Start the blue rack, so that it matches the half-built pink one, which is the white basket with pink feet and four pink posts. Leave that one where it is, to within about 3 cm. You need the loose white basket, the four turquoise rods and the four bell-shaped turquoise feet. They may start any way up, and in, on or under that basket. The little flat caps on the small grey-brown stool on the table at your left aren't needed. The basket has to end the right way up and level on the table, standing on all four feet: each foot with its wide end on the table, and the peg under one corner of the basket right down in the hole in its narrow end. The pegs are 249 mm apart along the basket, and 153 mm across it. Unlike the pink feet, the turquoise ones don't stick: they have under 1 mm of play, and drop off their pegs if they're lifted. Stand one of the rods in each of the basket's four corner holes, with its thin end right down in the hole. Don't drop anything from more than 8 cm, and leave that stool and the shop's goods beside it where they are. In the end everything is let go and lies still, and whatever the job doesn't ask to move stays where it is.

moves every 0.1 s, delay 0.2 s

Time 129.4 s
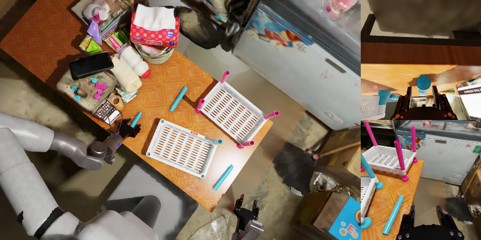C583 R567757203535550579591500459047e519707076 L447785283534576556414500551044e366679264

L499500500500500500488e494504495
L499500500500499500488
L500500500500500500488
L501499500500500500488
L501499500500500500489
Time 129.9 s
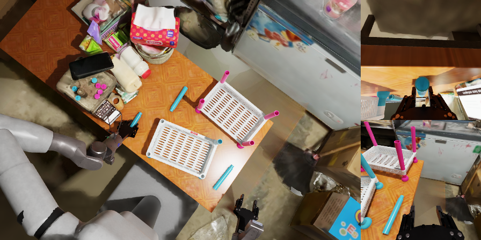C583 R567757203535550579591500459047e519707076 L446786283533576556414500551023e365680263

L500500500500500500490
L499500500500500500494
L500500500500500500494
L500500499500500500494
L500500499500500500504
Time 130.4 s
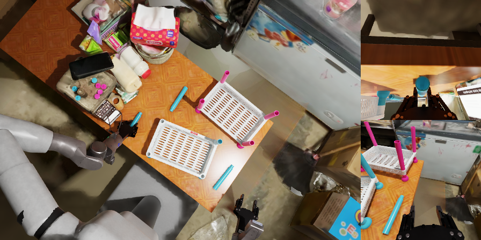C583 R567757203535550579591500459047e519707076 L446785283533576556414500551018e364680262

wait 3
L501494500
L501488499499500500500
L501484500498499499500
L501483501
L502488501
L503491498495497499500
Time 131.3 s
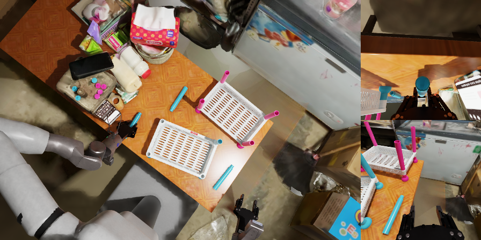C583 R567757203535550579591500459047e519707076 L446781282533577554414501551019e362678261

L503490495491494499500
L507485495491494498500
L505489498495496499500
L505490497494495498500
L504491492488493498500
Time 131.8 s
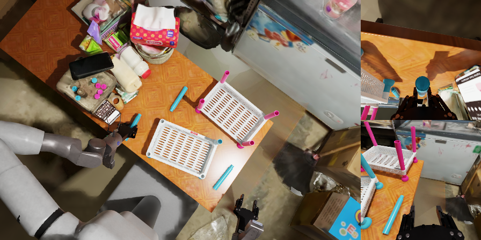C583 R567757203535550579591500459047e519707076 L448777279530583547410508544019e359676259

L506490495491494498500
L507489497492494498500
L506491492488493498500
L506491496491494498500
L506491498492494498500
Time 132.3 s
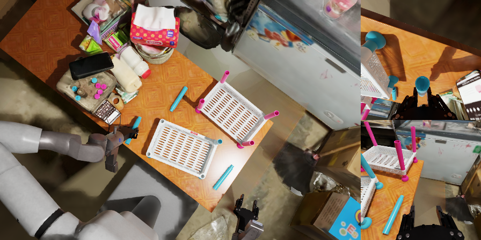C583 R567757203535550579591500459047e519707076 L449773275527590534406517530019e358675258

L505491494489492499500
L505491498492494499500
L506491498491494498500
L505491494488492498500
L504492498492494499500
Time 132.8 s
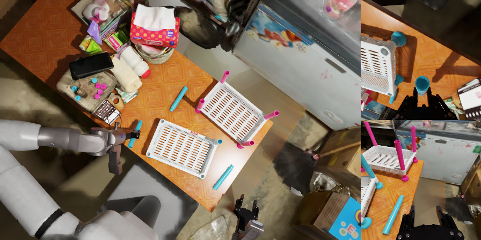C583 R567757203535550579591500459047e519707076 L452769270527594519404524515019e358674258

L504492498492494499500
L506491493488492499500
L506492497491494499500
L505492498491494498500
L505492494488492498500
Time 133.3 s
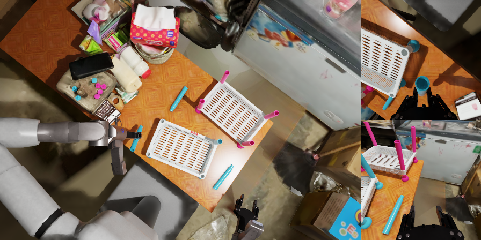C583 R567757203535550579591500459047e519707076 L454765266527596503404527498019e359673258

L504493498492494499500
L504493497492494499500
L506491492488492498500
L505492496491494499500
L504493497491494499500
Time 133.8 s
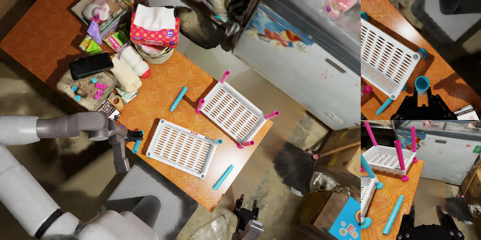C583 R567757203535550579591500459047e519707076 L456762261530595488406528481019e359673258

L506491493488492498500
L504493497491494499500
L504493497491494499500
L506491493488492498500
L504493495491493499500
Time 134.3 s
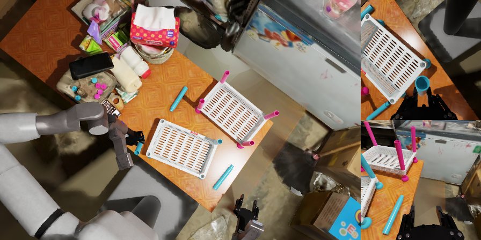C583 R567757203535550579591500459047e519707076 L459758257534590474410524465019e359672259

L503494496491493499500
L504493493488492499500
L503495496490494499500
L503494496490493499500
L505492493488492499500
